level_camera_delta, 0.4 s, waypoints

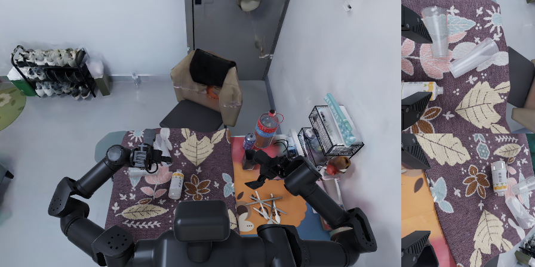R 233 1086 481, -53 83 16, 29 0 96, 108. L -197 1050 536, 4 94 33, 100 -1 -9, 90. Camera 1245, 1 83 55, 100 -1 0

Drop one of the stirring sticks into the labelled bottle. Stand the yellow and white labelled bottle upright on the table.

R508533463495475474500 L522538492471501504499
